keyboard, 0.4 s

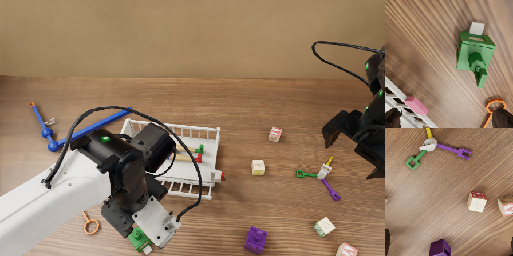R 309 511 300, -2 100 -1, 62 0 -79, 91. L -131 572 216, -5 100 8, -64 3 -77, 64. Camera 703, -3 80 61, 100 4 0

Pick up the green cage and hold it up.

L> a1 f7 s19 i1 e4 j2
